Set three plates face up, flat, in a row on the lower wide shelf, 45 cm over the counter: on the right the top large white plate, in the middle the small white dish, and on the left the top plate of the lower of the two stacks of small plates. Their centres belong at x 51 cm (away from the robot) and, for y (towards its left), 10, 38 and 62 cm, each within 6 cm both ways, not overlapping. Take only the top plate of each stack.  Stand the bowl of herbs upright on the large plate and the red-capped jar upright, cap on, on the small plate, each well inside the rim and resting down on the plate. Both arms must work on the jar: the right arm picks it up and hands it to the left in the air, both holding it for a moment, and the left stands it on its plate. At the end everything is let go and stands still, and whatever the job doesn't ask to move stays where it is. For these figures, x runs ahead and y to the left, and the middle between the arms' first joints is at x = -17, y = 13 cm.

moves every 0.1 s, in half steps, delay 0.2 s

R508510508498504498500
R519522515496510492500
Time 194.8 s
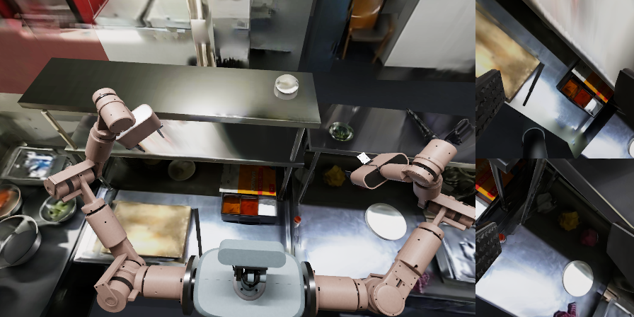C554 R610702383500581558584468544082e654688341 L415688404503595532578478559082e379667358

R536542530491518488494
R548556541489524485494e515500485
R559576547487530485493e521506483
R569588544485532483494
R570604530489526483494
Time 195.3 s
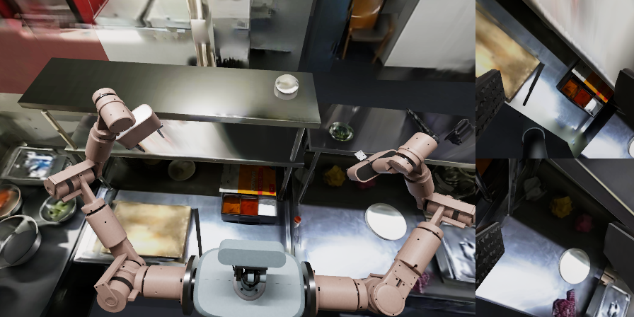C554 R617712391515584551587464533075e655690341 L415688404503595532578478559082e379667358

R565608516495520482500
R566614502499516480500e535542478
R564616496499514480500e535540474
R564614490499512478495
R561614486499510476495
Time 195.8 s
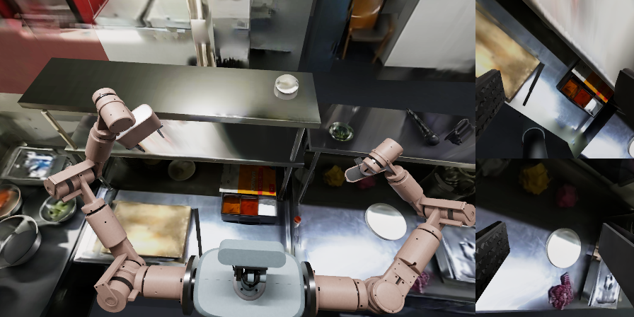C554 R634739397537583541587453516068e660701339 L415688404503595532578478559082e379667358

R559614483497508476500
R557614481497510476500
R557616479497508476495e506542494
R555616477495506476500e502540496
R557614475492506474500
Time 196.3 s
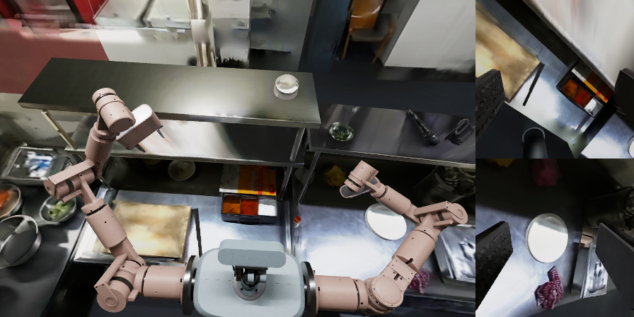C554 R649768394558574536577437506062e664715336 L415688404503595532578478559082e379667358

R555612475493506476500
R552612471491504479495
R554614469491502479500
R554610465491498481500e494546494
R554610461489496483500e495544490
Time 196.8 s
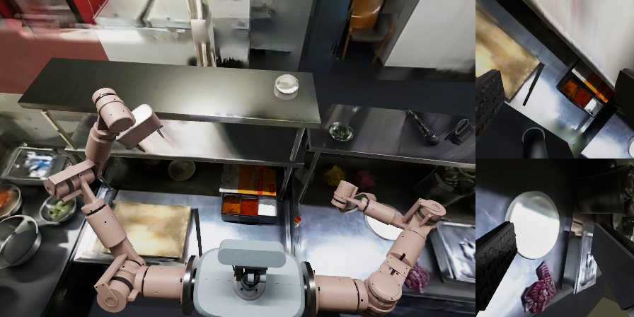C554 R664798388573562528563423505056e664729334 L415688404503595532578478559082e379667358

R555604453487488487493
R555602443487480491493
R554588429488464501491
R551578419488450507493
R550570435490460505495
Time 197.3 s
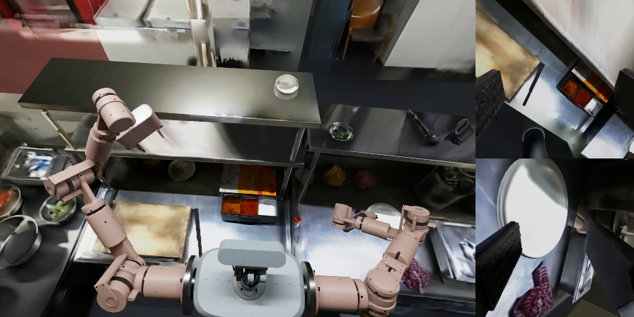C554 R677826378576556533553417518047e666739328 L415688404503595532578478559082e379667358

R544566459494474500500
R529552484498488498500
R520538497e489516513
R508518502e491508515
hold
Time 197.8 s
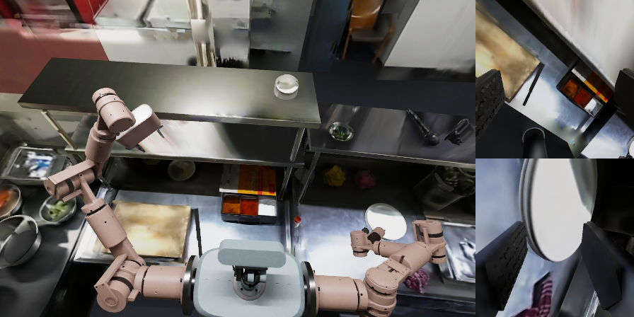C554 R687842367565559548548420535041e676738313 L415688404503595532578478559082e379667358

hold
hold
R502508504502498496495 L498516500500504500500
R504518508502500496495 L498532500500510498500
R505534514502500496490 L494562498502520496500
R507544518504500494492 L492586498502526496500
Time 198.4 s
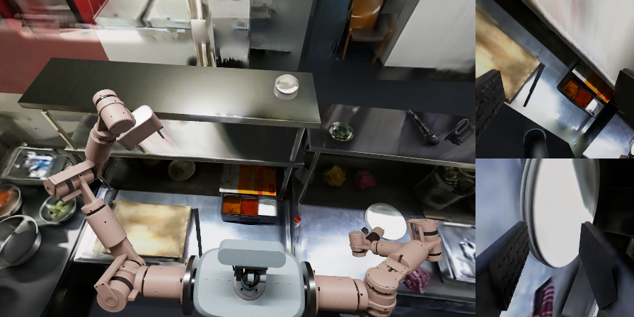C554 R688845369565558548547419534037e674740316 L415690404504595532579478557082e377670359

R509536518504498496494 L486610499500532494495
R513524515 L486624499500536494495
R515512511 L484630499500536492494
R511506509 L484632497500536492500
R506502506 L484632499498532492495
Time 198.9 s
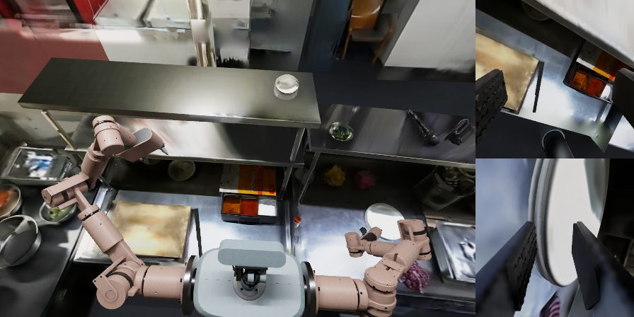C554 R692853372567555550544416532026e670747318 L413715404517594531591473532078e361692360

R502502504 L484632499498530492500
R502500502500500498474 L486634503499524490494
R500500500500500498474 L488632507499518488495
R500498500500500500495 L489632511501510486494
R500498500500500500495 L489632513501504486495
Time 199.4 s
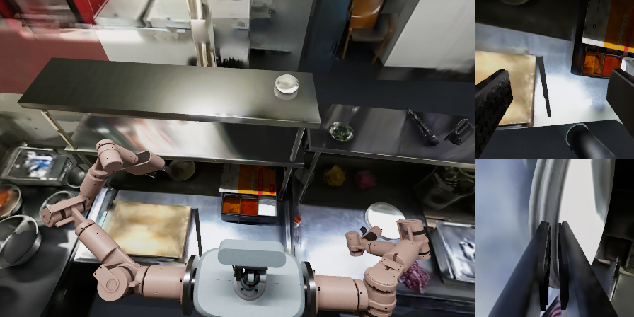C554 R692854373567555550544416532005e669748318 L411748405533591524594465503070e346720351

R502498500500500500495 L491630519503496484494
L491632521505488482495
R492496492 L488626529507480480493
R481492487 L482628533505474480494e484570425
R477488483 L474624542503468478493e494564434
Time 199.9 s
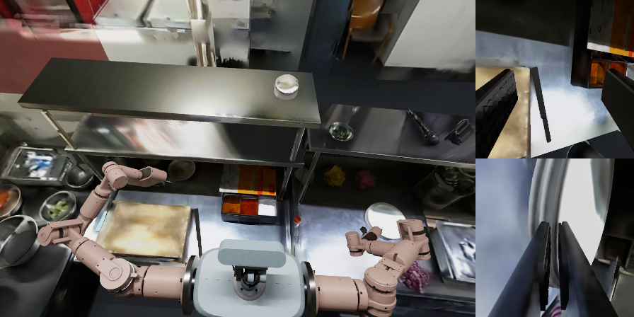C554 R692854373567555550544416532005e669748318 L410780411546583530587451502061e337740334

R475488481 L469622546503464476495
R479490485 L457614553501460476493
R483490487 L451606559497458476494
R487492491 L443600561495456476493
R494496496 L442590570496456474495
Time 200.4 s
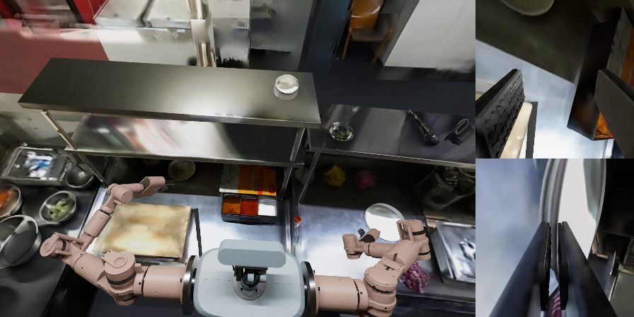C554 R687851369567555550544416532004e669748318 L401810425550571549570433526051e336754319

R498498498500500500526 L444590569496458474494
R500500500500500500526 L450592569496460472495
R500500500500500500511 L471580554497472480500
L486574543499480486500e554546529
L504554530502492492500e547536523
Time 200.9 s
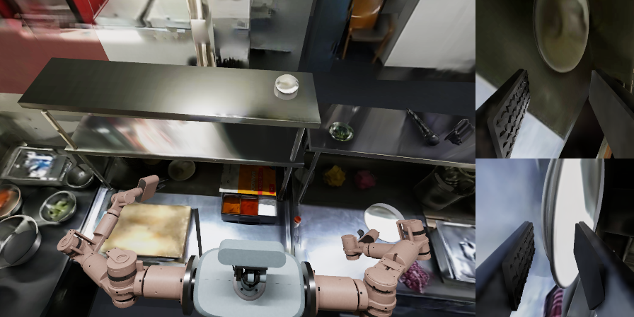C554 R686850368567555550544416532029e669747318 L386833443544562565539422549043e343765321

L513540517
L511520509
L506506504
hold
hold
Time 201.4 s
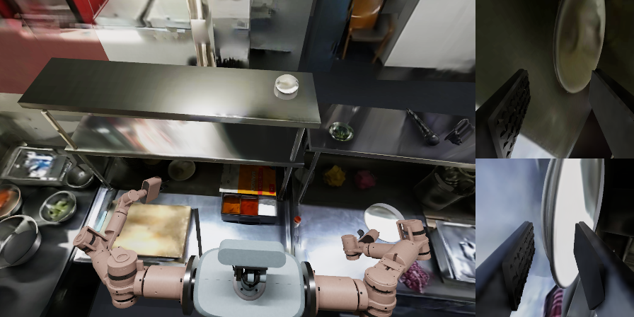C554 R686850368567555550544416532029e669748318 L387844449543560568532420551043e352771326

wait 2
R506500504504500494500 L505506512500496500494
R510502505507500490500 L509516521500494500494
R512506507509500487500 L518524535502492500492
R515508509509500487500 L522530541502490500493
R513508509507500490500 L525530543500490498492
R511506509506500492500 L525530543500490498494
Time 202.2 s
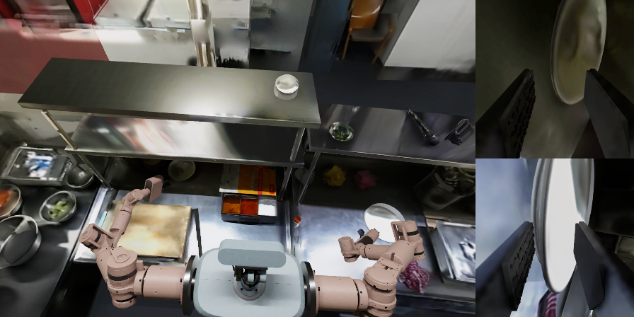C554 R688850370571547553538412528029e666752318 L389847454539559570529419552035e357773330

R506504506 L522522537
R502502502 L518518529502498500500
R500502502502500500470 L515510523
R500500500502500498470 L511508517502498496500
R500500500500500498493 L509504512
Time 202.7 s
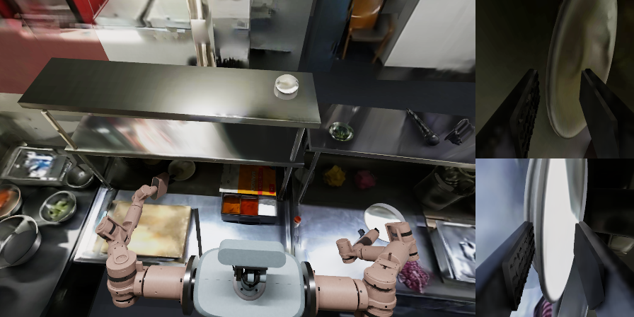C554 R690851371573541554533409525018e664756319 L393854463535559573527419552029e369776339

R502500500500500500494 L506502506
R502498502500500500494 L502500502500500500472
L502500502500500500472
L500500500500500500494
L500500500500502500495
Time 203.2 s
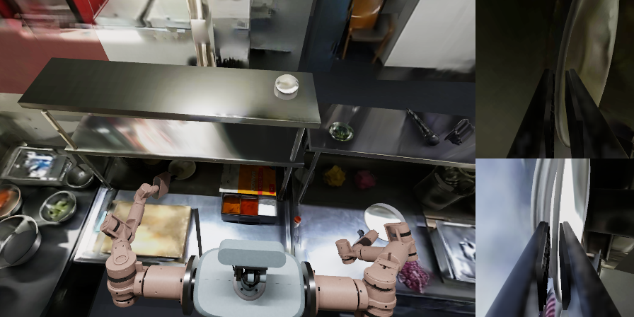C554 R690852371573542554533409525006e663757319 L394854465536557574525418552007e373775342

L500502500500502500495
L500500500500500500495
R498486498504500496494
R496474496506500492494
R492458494509500487494
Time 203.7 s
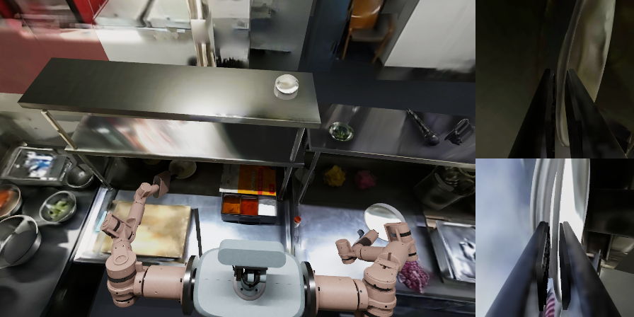C554 R690851371573541554533409524006e663757319 L395854466536557574524418551006e373775342

R490446495513500483494
R492454494511498485494 L498486496504500500495
R492466496507498490494 L495472490506500498495
R496482498504500496494 L489454485510500495495
R498496500 L485440483514498493495
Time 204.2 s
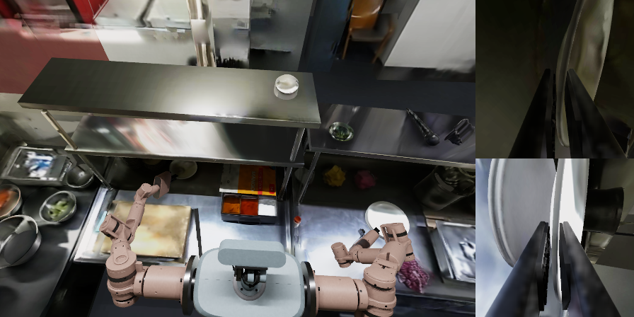C554 R688840370577527557521404516006e661759319 L396853464537556574525417550006e371776340

L487450483512498493495
L487460487510500495495
L492480492
L496492500
L500496502
